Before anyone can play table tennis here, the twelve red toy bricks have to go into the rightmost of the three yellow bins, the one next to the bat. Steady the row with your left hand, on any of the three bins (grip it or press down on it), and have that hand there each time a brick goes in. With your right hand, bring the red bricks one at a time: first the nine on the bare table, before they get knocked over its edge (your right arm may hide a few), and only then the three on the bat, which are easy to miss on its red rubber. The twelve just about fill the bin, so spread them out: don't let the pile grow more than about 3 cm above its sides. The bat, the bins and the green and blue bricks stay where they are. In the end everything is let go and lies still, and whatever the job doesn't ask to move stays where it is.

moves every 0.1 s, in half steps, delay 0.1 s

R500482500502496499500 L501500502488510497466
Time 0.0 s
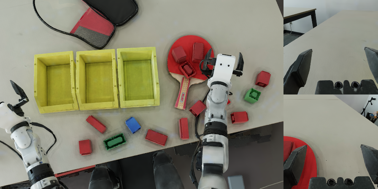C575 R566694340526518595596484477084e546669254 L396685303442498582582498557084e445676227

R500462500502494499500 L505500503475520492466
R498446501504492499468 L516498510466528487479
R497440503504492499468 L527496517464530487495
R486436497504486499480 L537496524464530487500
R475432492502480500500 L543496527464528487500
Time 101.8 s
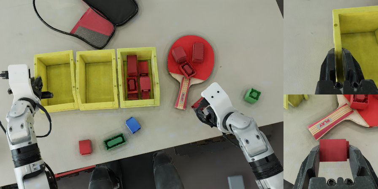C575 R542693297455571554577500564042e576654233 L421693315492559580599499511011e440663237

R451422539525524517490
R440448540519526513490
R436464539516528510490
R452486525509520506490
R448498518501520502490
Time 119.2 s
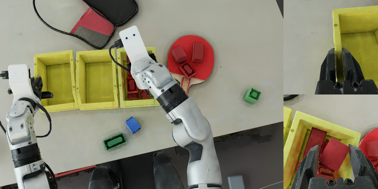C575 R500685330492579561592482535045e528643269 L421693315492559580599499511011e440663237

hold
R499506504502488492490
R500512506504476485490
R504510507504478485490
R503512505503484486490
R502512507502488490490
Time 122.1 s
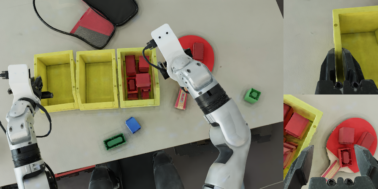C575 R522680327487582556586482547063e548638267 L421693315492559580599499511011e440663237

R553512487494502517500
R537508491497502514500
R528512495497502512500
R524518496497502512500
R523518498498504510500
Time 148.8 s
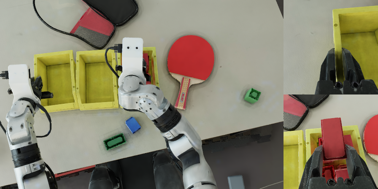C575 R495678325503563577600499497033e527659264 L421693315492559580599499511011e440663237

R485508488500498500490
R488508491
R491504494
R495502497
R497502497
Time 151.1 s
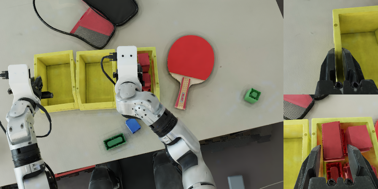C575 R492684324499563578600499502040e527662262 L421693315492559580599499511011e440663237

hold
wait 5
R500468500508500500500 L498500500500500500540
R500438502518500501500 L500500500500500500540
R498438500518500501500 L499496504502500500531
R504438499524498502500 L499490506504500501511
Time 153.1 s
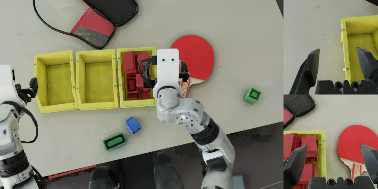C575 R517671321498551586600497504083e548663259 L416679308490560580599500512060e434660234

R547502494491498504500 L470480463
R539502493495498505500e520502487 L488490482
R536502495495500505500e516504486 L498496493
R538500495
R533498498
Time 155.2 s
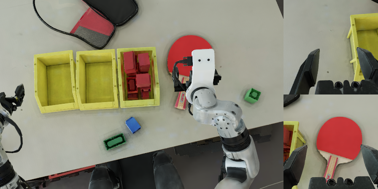C575 R534672319495558582600499507083e560661252 L411675302491559580599499512060e430659230

hold
hold
hold
hold
hold
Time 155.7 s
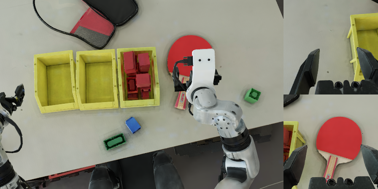C575 R535672319495558582600499506083e560661252 L411675302491559580599499512060e430659230

hold
hold
hold
hold
hold
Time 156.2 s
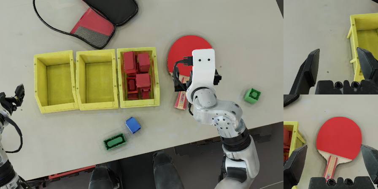C575 R535672319495558582600499506083e560661252 L411675302491559580599499512060e430659230

done
